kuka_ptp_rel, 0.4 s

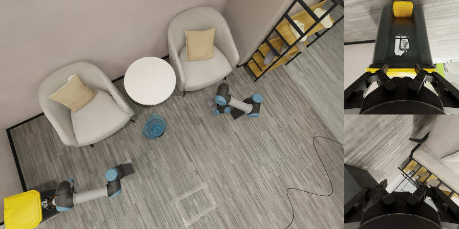R joints -133 -21 133 -148 -145 20, 184 -752 -351, 28 -90 -34, 69 -6 73, 85. L joints -105 -23 92 -224 -87 -182, 62 1660 -184, 18 89 -41, -98 19 0, 81. Camera -149 265 1869, 22 -11 -97, -46 -89 0

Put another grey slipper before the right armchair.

R: PTP_REL {A1 -1.64, A2 -1.92, A3 1.31, A4 3.66, A5 -2.47, A6 -1.58}
R: GRIP(84.8)
L: GRIP(80.5)
